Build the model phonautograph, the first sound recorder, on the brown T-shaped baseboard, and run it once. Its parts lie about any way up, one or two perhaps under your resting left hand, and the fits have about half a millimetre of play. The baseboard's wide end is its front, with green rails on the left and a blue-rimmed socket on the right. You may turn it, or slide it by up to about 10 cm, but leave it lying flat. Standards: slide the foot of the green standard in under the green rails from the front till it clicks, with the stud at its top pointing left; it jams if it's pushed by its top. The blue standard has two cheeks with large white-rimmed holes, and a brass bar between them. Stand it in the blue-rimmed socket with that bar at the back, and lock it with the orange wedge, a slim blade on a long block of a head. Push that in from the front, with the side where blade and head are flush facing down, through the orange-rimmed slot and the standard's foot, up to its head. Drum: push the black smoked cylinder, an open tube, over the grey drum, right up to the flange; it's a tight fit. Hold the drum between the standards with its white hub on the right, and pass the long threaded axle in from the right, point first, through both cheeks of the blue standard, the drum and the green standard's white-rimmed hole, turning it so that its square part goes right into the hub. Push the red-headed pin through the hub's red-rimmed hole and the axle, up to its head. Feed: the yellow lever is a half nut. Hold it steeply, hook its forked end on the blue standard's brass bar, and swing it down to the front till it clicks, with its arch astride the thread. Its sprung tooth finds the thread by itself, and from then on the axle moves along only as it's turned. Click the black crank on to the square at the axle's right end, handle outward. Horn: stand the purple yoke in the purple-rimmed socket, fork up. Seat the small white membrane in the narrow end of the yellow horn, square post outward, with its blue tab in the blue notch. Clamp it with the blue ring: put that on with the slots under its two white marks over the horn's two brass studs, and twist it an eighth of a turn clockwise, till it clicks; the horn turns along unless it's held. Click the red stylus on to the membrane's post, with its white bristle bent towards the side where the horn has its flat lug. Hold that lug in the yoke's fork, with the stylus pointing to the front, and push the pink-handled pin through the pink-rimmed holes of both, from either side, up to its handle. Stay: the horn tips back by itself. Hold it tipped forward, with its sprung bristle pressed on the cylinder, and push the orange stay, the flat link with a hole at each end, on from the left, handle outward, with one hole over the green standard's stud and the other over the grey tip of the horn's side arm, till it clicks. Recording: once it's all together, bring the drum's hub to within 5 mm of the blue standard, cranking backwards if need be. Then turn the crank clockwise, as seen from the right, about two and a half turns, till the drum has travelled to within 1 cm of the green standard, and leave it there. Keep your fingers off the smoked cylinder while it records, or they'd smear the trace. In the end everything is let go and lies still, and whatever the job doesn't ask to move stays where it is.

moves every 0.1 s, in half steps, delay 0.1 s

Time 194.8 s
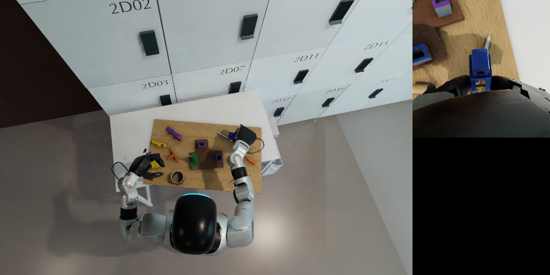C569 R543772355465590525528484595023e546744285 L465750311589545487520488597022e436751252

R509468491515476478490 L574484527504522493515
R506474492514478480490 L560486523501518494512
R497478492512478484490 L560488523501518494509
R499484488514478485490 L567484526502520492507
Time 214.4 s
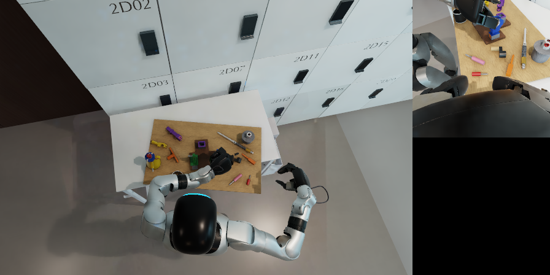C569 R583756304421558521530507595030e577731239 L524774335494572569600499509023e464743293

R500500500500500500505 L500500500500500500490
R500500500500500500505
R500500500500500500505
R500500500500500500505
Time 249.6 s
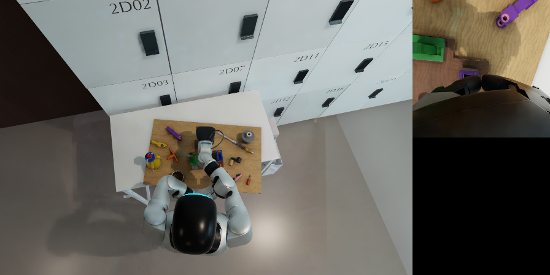C569 R501779354475597506479489597000e525735292 L527788310496587550600499508013e472743293

R487498500
R488496501503496499500
R488496501503494499500
R487500500503494499500
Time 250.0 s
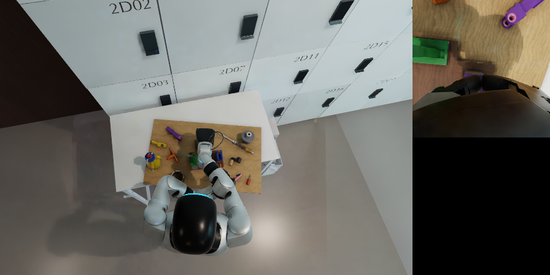C569 R501781352474596503481492598000e524735291 L526788310496587550600499508013e472743293

R487500498503494499500
R488496501504494497500
R487490505505494498500
R491488505506494496500
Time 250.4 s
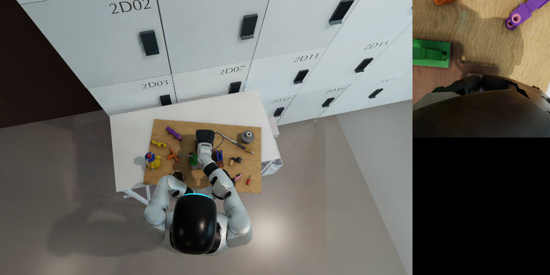C569 R501783351473596501481493598000e523735291 L527788310496587550600499508013e472743293

R490488506506494496500
R487488505506494496500
R493488505506494496500
R493490505505494498500
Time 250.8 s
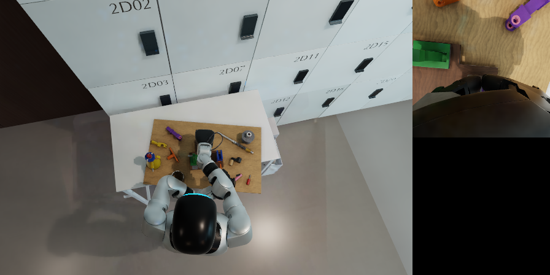C569 R500782351473596501480493598000e523735291 L527788310496587550600499508013e472743293

R493490505505496498500
R501496503
hold
hold
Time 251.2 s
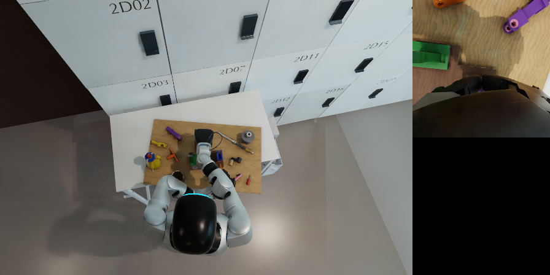C569 R499781352473596503478491597000e523735291 L527788310496587550600499508013e472743293

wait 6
R502506496498500499500
R503512495
R504516491496502500500
R506518492
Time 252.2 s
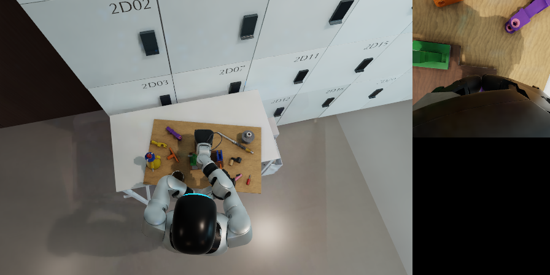C569 R500782351474597503478492597000e523736291 L527788310496587550600499508013e472743293

R504518491496502500500
R506522487494502499500
R509524487494502499500
R508528484491502500500
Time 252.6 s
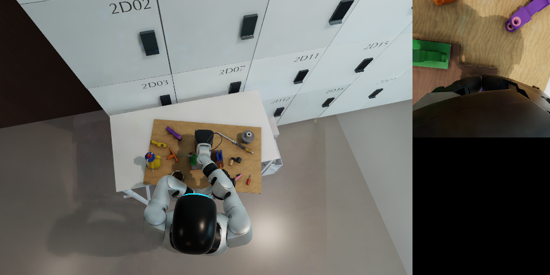C569 R500782351474597503479491597000e523736291 L527788310496587550600499508013e472743293

R510534480491502500500
R511534481491504500500
R510534480490502502500
R510534480488504501500
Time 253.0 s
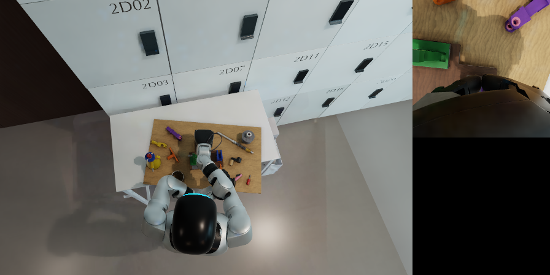C569 R500782352474597504478490597000e523736291 L527788310496587550600499508013e472743293

R510534480488504501500
R512534479488504501500
R511534478488504501500
R511534478488504501500
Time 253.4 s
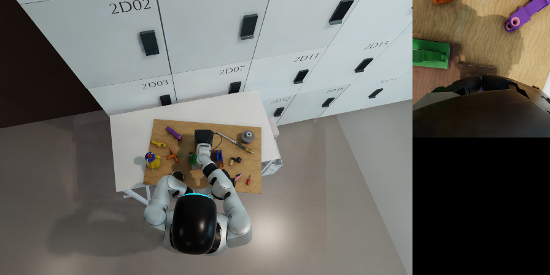C569 R500782352474597504478490597000e523736291 L527788310496587550600499508013e472743293

R511534478487504500500
R511534478487504500500
R511534478487504500500 L498500499502498501491
R511534478488504501500 L497502501504498502491
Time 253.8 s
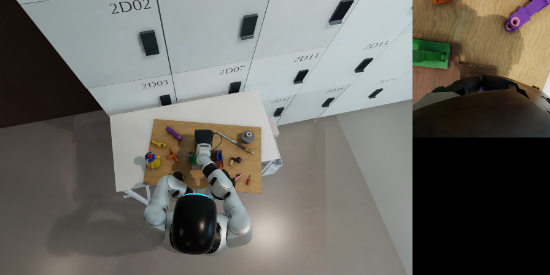C569 R500782352475597504478490597000e523736291 L527788309496587550600499508013e472743293

R511534478488504501500 L495502502505496503491
R511534478488504501500 L496500503505496503491
R511534478487502500500 L496498507
R511534478487502500500 L498498513
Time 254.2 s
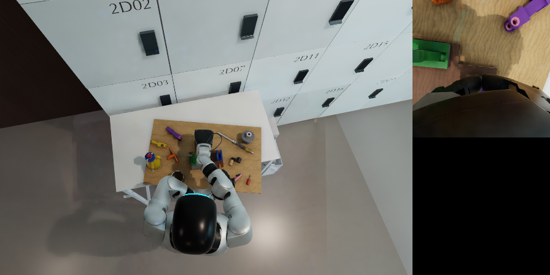C569 R500782352475597505478490597000e523736291 L526788310494586551599501510013e473743293

R511534478487504500500 L498498513
R511534478488504501500 L499498511
R511534478488504501500 L498498508
R511534478488504501500 L499498506
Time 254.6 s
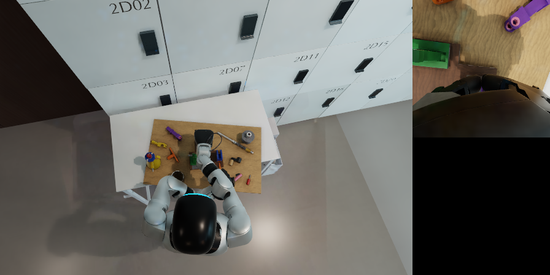C569 R500782352475597504478490597000e523736291 L526788311494585552599501510013e473743293

R511534478487504500500 L500498504
R511534478487504500500 L501498507
R511534478487504500500 L500498509
R511534478488502503500 L500498509
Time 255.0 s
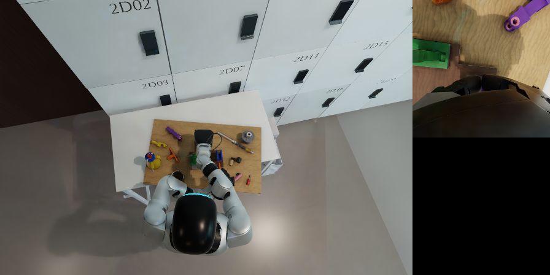C569 R500782352475597505478490597000e523736291 L526788311494585552599501511013e473743293

R511534478488502503500 L498500508
R511534478488504501500 L498500508
R511534478487504500500 L500500509
R511534478487504500500 L500500509
